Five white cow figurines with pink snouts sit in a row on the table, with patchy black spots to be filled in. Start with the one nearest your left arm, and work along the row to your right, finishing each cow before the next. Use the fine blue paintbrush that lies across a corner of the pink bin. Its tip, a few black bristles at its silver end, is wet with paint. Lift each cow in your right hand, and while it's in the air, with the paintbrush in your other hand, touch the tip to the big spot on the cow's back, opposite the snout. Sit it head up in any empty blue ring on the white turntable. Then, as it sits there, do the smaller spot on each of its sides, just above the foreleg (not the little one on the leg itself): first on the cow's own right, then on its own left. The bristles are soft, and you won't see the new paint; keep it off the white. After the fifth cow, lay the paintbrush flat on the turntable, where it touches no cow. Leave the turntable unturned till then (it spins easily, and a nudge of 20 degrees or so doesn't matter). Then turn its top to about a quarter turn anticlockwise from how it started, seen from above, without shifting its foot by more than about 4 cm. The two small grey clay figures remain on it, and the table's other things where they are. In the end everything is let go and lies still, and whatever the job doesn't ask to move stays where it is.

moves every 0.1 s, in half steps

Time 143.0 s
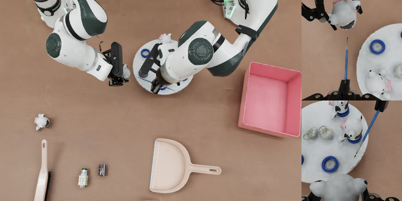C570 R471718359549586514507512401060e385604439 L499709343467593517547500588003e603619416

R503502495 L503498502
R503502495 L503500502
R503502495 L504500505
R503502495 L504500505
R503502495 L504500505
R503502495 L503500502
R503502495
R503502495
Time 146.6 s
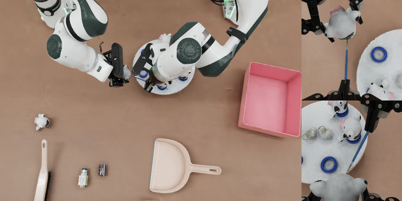C570 R472718358549586515507513401060e386604439 L493713346467593518547500588003e600622415

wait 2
L512498493
L522496488
L548488475
L572480464
R504500505501514506490 L575478478500500500497
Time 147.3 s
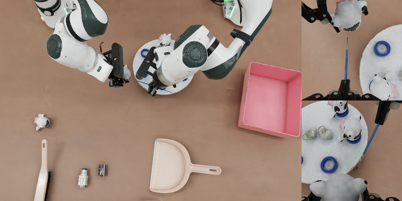C570 R472718358549586514506513401060e386604439 L498713341467593516545501589003e602621414

R509500508503528514490 L570476497501500498497
R518500517503558524490 L565476536501492496497
R518502524500570532490 L561480570500486493497
R512502525498562528490 L550484572500488493497
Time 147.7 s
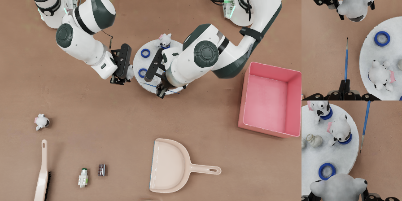C570 R476718360543590505477516404060e387604442 L504711340468594514541501591003e605618417

R510500528496564524490 L567482594500476490497
R499500519495552518490 L559484576500480493497
R497502515492558519490 L577486593500470490497
R497502512493552514490 L566488574500476493497
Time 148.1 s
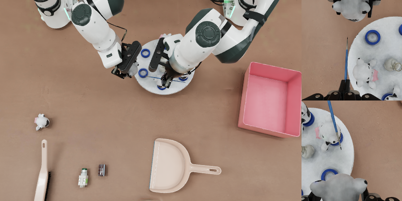C570 R478718363533594494447513416060e388602447 L510710349472596509532500595003e607610426

R503502514491558513490 L585488596498466489497
R504500515489552509490 L571490577498474492497
R509498516488558511490 L590488599498464489497
R509498516487552508490 L574490579498472492497
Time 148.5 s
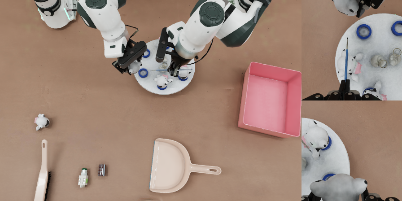C570 R480719366522596482423506436060e390602450 L517708359476597505518500598003e610603438

R510496517485558504490 L587490593499466487497
R512496515484552502490 L570492571498474492497
R515498517483558500490 L579490587500468490497
R513498516483550500490 L561494570500476493497
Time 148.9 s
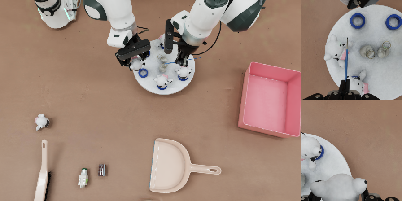C570 R482718368513595470407501464060e392602453 L525707367482598501505500600003e612599449

R515502517479556498490 L563494574500474493497
R513502513479546498490 L547496559501482496497
R518504512478556497490 L553496565502478494497
R517506507479544498490 L542498552502484497497
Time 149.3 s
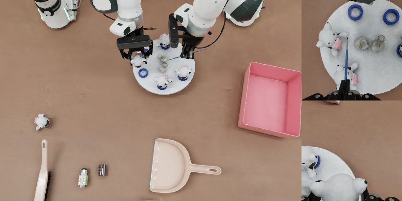C570 R484718372504592460400502493060e393602455 L530706373485599499496501600003e614597458

R519520503479540498490 L539498550502486497497
R524534497478536497490 L535498548502488497497
R521560490481524499490 L530498542504490498497
R521580487487512501490 L526500537504492498497
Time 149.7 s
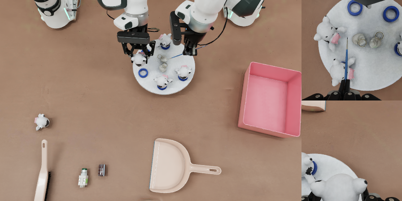C570 R484722374498589454401505514060e397603457 L533706376487599498491501600003e614596462

R518586483491502503490 L524500533503494499497
R521584480493496503490 L520500531
R521564480493494503490 L519500530
R521548483492492502490 L519500530
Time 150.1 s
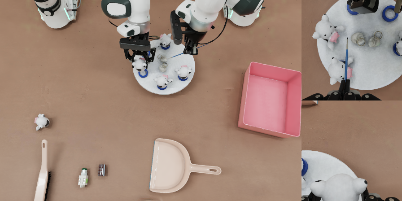C570 R484732374495588453401503516060e404607456 L533706377487599498490501599003e615596463

R520530485493492500490 L518500524
R519520489493492500490 L515498517
R518518491494492501490 L509498508
R518520491494492501490 L504498501
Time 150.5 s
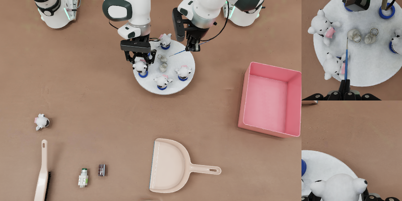C570 R484734373495588453401504516060e406608455 L535706380487599498488501599003e615596467

R518522491494492501490
R518522491494492501490 L497502493
R518520491494492501490 L497502493
R518518491494492501490 L497502493
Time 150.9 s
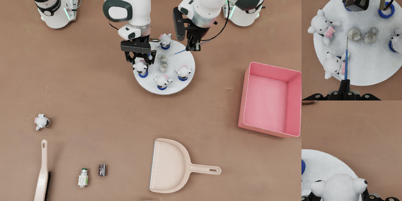C570 R484736373496588452401504516060e406609455 L536705380487599498489501599003e616596468

R518514491494492501490 L496502495
R514514493494494501490 L495502497
R509510494 L494502498
R505506496e501504491 L494502498
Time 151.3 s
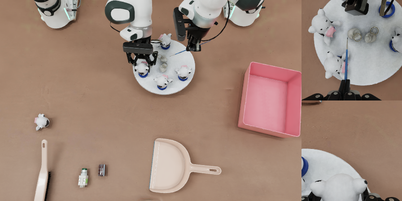C570 R486738372496587450401503513060e408610455 L536705380487599498489501599003e616596468

Re496500492 L494502498
L494502498
R498496503 L495502497
R496496502 L495500497
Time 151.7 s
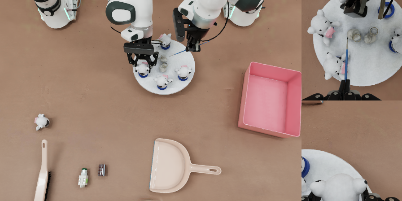C570 R487738372497586450401504513060e409611454 L535706380487599498489500599003e615596467

R495496504
R495496504
R495494504
R495494504
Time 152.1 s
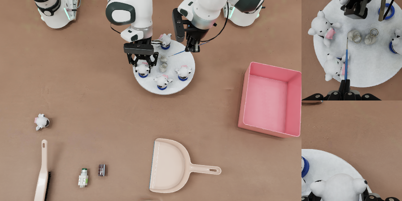C570 R487738372497586450401504513060e409611453 L535706379487599499489500599003e615596466

R495492504
R495494504
R495496504
R496498502
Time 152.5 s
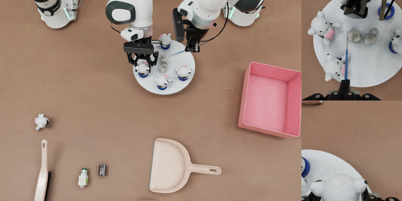C570 R487737372497586450401504513060e408610454 L535706379487599499489500599003e615596466

R496500502
R496502502
R496502502
R496502502
R498502503
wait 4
R502510501
R502520501
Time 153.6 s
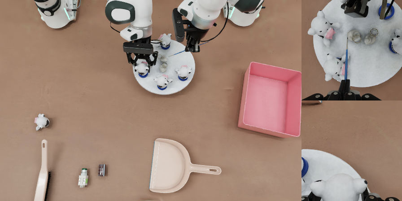C570 R486738372496587450401503513060e408610454 L535706379487599499489500599003e615596466

R502520501
R504518498
R507512497501500498518
R508508496501500498518
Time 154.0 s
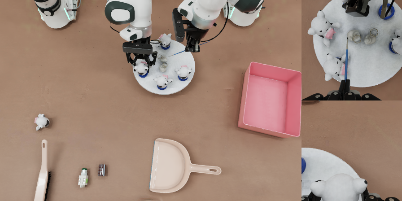C570 R485738373496587450401503513063e408610454 L535706379487599499489500599003e615596466

R508508496501500498518
R508508496501500498513
R509498501
R508490506
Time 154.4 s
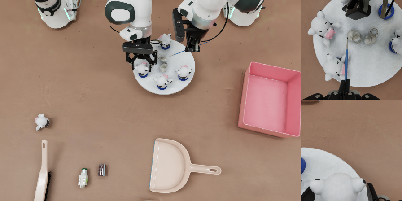C570 R486738373496587450401503513078e407610454 L535706379487599499489500599003e615596466

R509454526
R509420544
R497402551504500501500 L502500501
R484398552509500501500 L500502500
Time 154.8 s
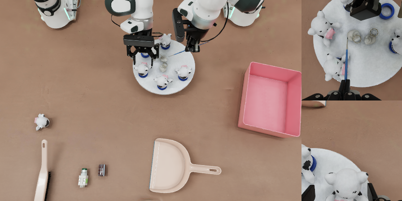C570 R488728377497586450401504513078e402606456 L535706379487599499489500599003e615596466

R443422524527500499500 L478526497
R407448491544500499500 L457550495
R372464454562500498500 L422588491
R350468430569500498500 L392622485
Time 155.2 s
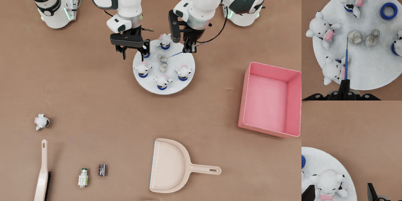C570 R474719375497595470401501515078e390601456 L532710380490599496489503599003e614596462

R345468422574498497500 L392620485507500504497
R352464422575498495500 L399602485510502507497
R378464427569498494500 L426568484509500508497
R399468427565498493500 L450538485506500506497
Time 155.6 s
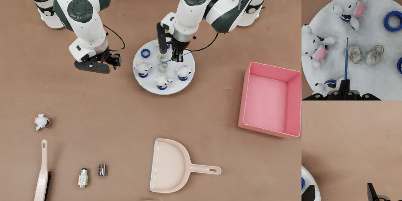C570 R447712365498600508401496515078e383600450 L521724379489599499489500599003e610600446

R445486441547498495500 L466516489
R480504451531498497500 L476506493
R514518466518496498500 L482504495
R530520481510496500500 L484506499
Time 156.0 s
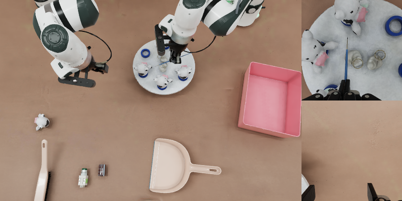C570 R438709359499597524401495515078e385602444 L519724378488599499489499599003e609601444

R531516487507496497500 L487508498
R528510487505498496500 L488510497
R527506489505498496500 L491510496
R526506491 L493508496
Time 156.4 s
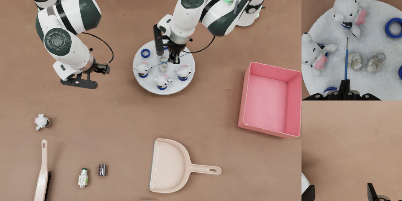C570 R440710359499597525401495514078e387603442 L518725378488599499489500599003e609601443

R519508489 L497506498
R512510489
R506508492
R501502496 L502496501
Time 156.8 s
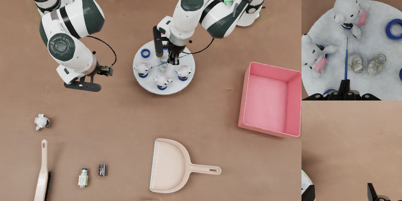C570 R442712358499596527401496513078e390605440 L517726378487599500489499599003e608602442

L502496501
R498494503 L502496501
R497494505 L503496502
R498496506 L503496502
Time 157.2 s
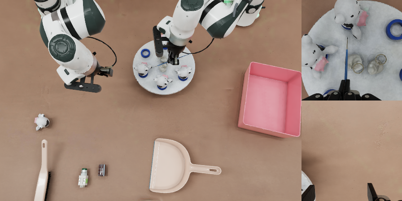C570 R442711357499596527401495513078e390606440 L517725377487599499489499599003e608602442

R498496506 L503496502
R498496506 L503496502
R498496506 L503496502
R498496506 L503496502
R498496506 L503496502
R498498506 L503498502
R497500505 L503498502
R497502505 L503500502
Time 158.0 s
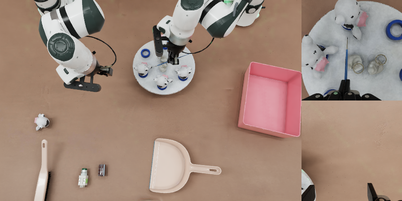C570 R442711358499596527401496513078e390605440 L517725377487599499489499599003e608602442

R498504503 L503500502
L505502503
L505502503
L505502503
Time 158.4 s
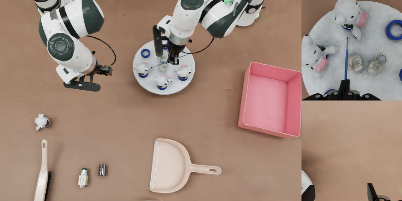C570 R441711358499596527401495513078e389605440 L517725378487599499489499599003e608602442

L503502502
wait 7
L494502498
L487506498
L472512495
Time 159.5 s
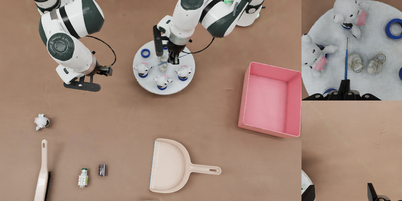C570 R442711358499596527401496514078e389605440 L518725378487599499489500599003e608602442

L457520493
L457520493
L457520493
L466518489
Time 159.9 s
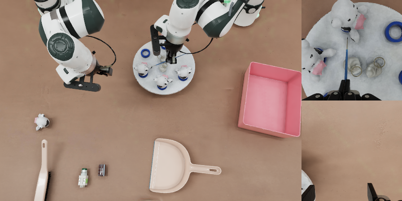C570 R442711358499596527401496513078e389605440 L515726378488599498489501599003e607602441

L473516487
L477514487
L479512488
L481512489
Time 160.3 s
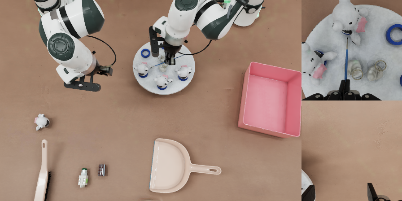C570 R442711358499596527401496513078e389605440 L514727377488599499489500599003e607603439

L485510494
L491506496
L496502499
hold
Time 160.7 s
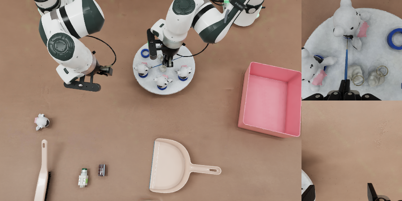C570 R442711358499596527401496513078e389605440 L512728377487599500489499599003e606605436

L503496499
L499498502
L494500501
L494502501
L496502499
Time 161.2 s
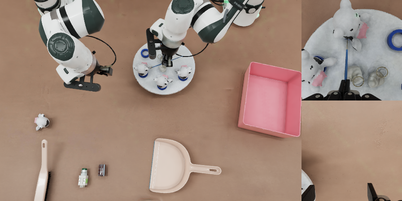C570 R442711358499596527401496513078e389605440 L511728377487599499489499599003e605605436

hold
hold
hold
hold
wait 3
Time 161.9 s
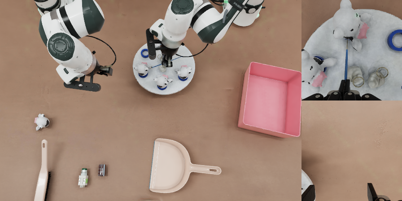C570 R442711358499596527401496513078e389605440 L511729377487599499489499599003e605605436

hold
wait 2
R492502497499496497506 L511494502
R486504493498492496506 L521488502
R451518476496476485506 L543474512499494502497
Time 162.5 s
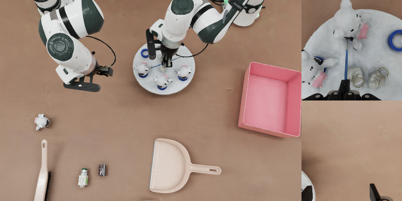C570 R441712357500597526401497512084e389605440 L511729376487599499489499599003e605605437

R419530462493458474500 L565460522499490502497
R382542447489440463500 L557450558499462502497
R357548440487430455500 L544444592498438503497
R348548439485424451500 L510446620496416502497
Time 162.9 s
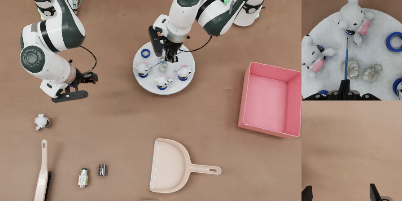C570 R424719347509597521402513482084e384605438 L514724381486599497469498595003e608601444

R396530461489446463500 L502458608494430501497
R400530459486444464500 L488464608495426504497
R449516475488462475500 L493476578496440502497
R430528460481450470500 L479484568496434502497
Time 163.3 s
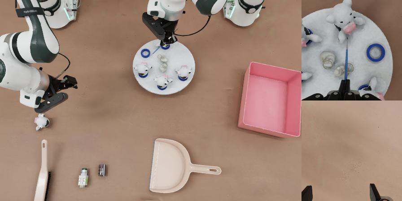C570 R407724341519596519414526457084e379605435 L509718397487599491437499578003e608598455

R451524469487464479500 L481490550494442501497
R419538452483452472500 L464492553494434501497
R441532462487464479500 L463490547497440501497
R414544445480452472500 L443494546498434499497
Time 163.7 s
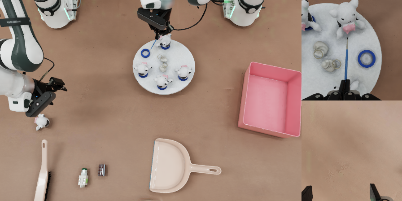C570 R396727337527595516428531438084e376606431 L503717405489598484415500553003e607598457

R441534455485464480500 L443500534500442500497
R419542438479452474500 L421508531501432498497
R445532449483464482500 L430514525503442499497
R422542433476452474500 L408524515503426499497
